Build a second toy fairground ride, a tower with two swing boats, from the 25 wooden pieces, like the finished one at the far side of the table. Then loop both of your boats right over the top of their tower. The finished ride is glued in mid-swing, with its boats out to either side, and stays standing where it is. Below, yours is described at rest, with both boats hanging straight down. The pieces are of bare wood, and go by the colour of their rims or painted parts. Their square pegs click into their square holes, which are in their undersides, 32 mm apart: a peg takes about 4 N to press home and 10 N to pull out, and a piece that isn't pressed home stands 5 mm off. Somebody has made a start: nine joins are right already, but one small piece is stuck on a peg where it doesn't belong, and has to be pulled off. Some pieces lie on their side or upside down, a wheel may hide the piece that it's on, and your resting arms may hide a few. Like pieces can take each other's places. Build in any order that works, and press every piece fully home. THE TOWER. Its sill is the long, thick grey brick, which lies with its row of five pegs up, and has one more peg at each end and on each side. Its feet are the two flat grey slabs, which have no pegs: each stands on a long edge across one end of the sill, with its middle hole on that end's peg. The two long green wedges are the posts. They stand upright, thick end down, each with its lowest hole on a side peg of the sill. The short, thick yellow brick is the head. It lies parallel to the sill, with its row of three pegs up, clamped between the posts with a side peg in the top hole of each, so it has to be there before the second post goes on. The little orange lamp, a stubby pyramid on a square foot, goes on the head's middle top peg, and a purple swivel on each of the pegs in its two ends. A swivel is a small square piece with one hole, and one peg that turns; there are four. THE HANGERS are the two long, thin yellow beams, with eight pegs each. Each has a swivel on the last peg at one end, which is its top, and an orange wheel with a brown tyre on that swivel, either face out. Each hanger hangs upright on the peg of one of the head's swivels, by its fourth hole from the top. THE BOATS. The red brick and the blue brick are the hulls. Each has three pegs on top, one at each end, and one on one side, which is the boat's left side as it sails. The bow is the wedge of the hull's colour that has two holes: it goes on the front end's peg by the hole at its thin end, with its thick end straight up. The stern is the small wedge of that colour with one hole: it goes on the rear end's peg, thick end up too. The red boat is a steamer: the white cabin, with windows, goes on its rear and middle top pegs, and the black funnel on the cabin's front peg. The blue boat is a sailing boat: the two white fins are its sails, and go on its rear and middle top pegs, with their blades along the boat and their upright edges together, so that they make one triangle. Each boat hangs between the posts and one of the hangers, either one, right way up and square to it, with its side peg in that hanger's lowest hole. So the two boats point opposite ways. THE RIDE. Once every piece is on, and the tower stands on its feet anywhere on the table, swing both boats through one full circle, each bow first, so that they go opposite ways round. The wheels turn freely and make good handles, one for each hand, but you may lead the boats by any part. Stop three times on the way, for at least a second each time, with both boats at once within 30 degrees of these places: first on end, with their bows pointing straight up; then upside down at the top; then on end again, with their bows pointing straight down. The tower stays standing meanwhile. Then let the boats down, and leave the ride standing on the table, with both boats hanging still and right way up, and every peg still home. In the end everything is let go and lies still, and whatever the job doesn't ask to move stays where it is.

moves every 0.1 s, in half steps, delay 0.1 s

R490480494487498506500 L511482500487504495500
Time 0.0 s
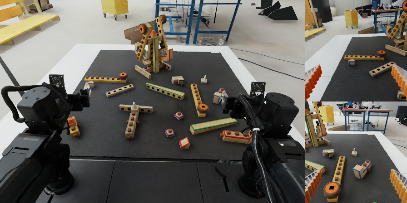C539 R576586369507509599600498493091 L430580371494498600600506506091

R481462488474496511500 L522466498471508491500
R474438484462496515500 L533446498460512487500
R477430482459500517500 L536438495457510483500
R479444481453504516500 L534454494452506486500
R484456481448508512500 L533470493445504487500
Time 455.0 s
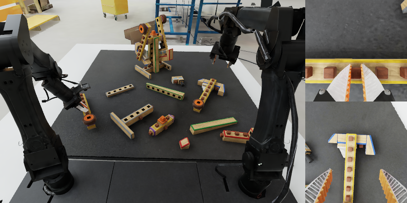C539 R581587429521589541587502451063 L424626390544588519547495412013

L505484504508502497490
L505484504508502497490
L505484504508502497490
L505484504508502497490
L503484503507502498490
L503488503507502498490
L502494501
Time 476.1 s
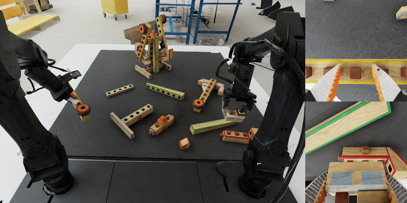C539 R582615369498593464599496486063 L420607385533588533561507421041

R493500446476500506490
R493500450478500507490
R491502451479500505490
R493502452479500505490
R493498457481500505490
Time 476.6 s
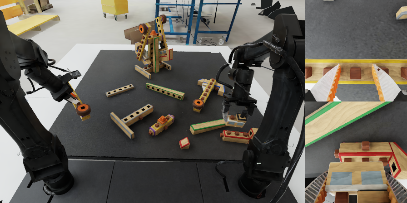C539 R582618365497591459599496485063 L420607385533588533561507421041

R494494461483498504490
R492490465485498505490
R492488465485498505490
R492486465485498505490
R492486465483498504490
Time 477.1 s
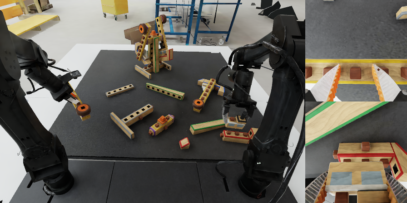C539 R582619365497590458599497485063 L420607385533588533561507421041

R493486463483498504490
R492486465483498504490
R492486465483498504490
R492486465483498504490
R492486465485498505490
R492484465485498505490
R492484465485498505490
R492484465486500503490
R492484465486500503490
R494484466486500503490
R493484467486500503490
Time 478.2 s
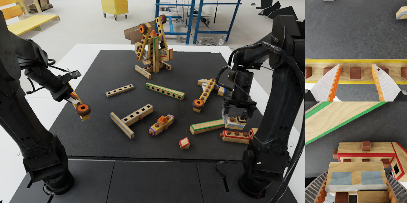C539 R582620364496590457599497485063 L420607385533588533561507421041

R493484467486500503490
R493484467486500503490
R493484467486500503490
R493484467486500503490
R494484470486500503490
R495484474489500502490
R496486481491500501490
R497488486493500502490
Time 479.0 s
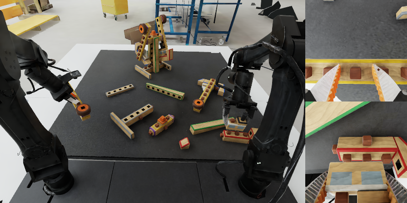C539 R581619362496589454599497485063 L420607385533588533561507421041

R497490486
R498490489
R498490489
R498490489
R498490489
R498490489
R498490489
R499492491
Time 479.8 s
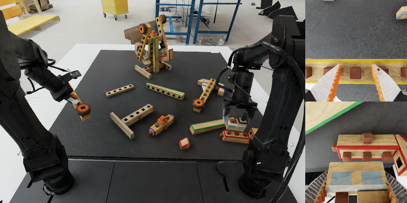C539 R581619361495588453599497485063 L420607385533588533561507421041

R500494496
R499496497
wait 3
R500504500
R501510498
R501516498
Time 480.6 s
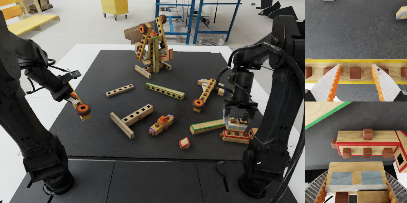C539 R581618360495587451599497485063 L420607385533588533561507421041

R502520501501502498490
R502520505
R503524508503502499490
R505530510
R504530512
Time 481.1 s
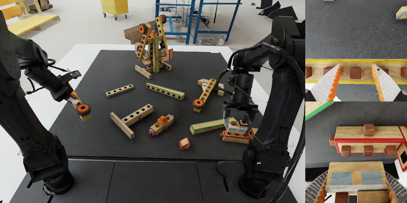C539 R581619358495586449599497485063 L420607385533588533561507421041

R504526512
R503522514
R503520514
R503520514
R504520512
R504518512
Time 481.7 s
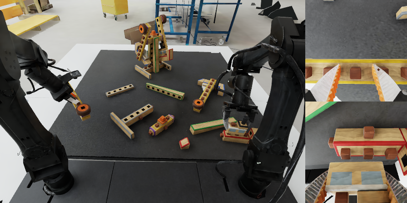C539 R581620358494586449599497485063 L420607385533588533561507421041

R505516510
R503512510
R503512510
R503512510
R503512508
R503512510
R503512510
R502510507
R501510509
R503510508
R503510508
R502510507
R501510509
R501510509
R501510509
R502510507
R503510510
R502510507
R502508505
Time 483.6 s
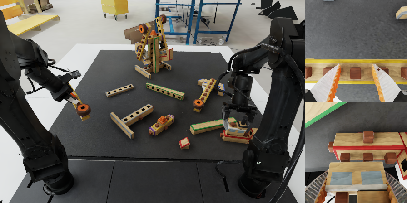C539 R581621359494586449599497485063 L420607385533588533561507421041

R502508507
R502508505
R502508505
R502508505
R502506505
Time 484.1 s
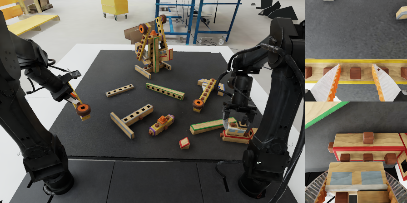C539 R581622359494586450599497485063 L420607385533588533561507421041

R502506505
R500506504
R500506504
R501504503
R501504503
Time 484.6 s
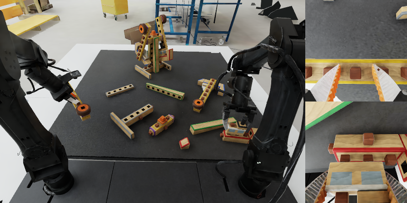C539 R581622359494586450599497485063 L420607385533588533561507421041

R502510507
R503514510503500497490
R502516511
R503518514505500498490
R503520514506500496490
R504522517508500497490
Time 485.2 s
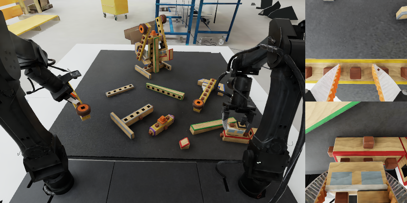C539 R581623360494586450599497485063 L420607385533588533561507421041

R502518516508500497490
R504512512508500497490
R503512514508500497490
R503512514508500497490
R503512514508500497490
R503512514508500497490
R503512514508500497490
R503512514508500497490
R503510514508500497490
R503518520510502497490
R503526525511502498490
